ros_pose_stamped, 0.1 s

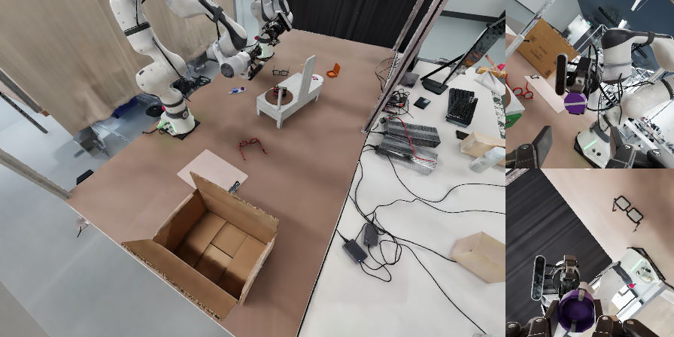R 250 -39 309, -8 98 -17, -60 -19 -77, 40. L 229 97 327, 3 -100 -3, -70 -4 72, 62. Camera 853 -1111 864, -31 50 -81, 86 51 -2
right_pose: {position: {x: 0.2500, y: -0.0393, z: 0.3094}, orientation: {x: -0.734, y: 0.221, z: 0.234, w: 0.598}}
right_gripper: {position: 0.0399}
left_pose: {position: {x: 0.2294, y: 0.0970, z: 0.3266}, orientation: {x: 0.668, y: -0.261, z: 0.272, w: 0.642}}
left_gripper: {position: 0.0623}

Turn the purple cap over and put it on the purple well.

right_pose: {position: {x: 0.2457, y: 0.0007, z: 0.3491}, orientation: {x: -0.657, y: 0.264, z: 0.279, w: 0.649}}
right_gripper: {position: 0.0000}
left_pose: {position: {x: 0.2300, y: 0.0925, z: 0.3341}, orientation: {x: 0.658, y: -0.261, z: 0.276, w: 0.651}}
left_gripper: {position: 0.0617}
